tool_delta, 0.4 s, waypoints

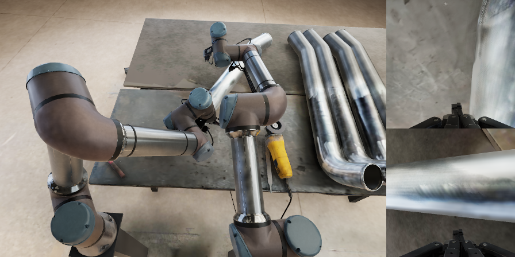R 195 818 1044, 22 91 36, -48 42 -77, 1. L 104 822 617, 23 91 35, -84 1 54, 0. Camera 924, 2 82 57, 100 -2 0

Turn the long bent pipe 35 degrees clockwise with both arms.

R506512526500500500499 L513507526500500500501
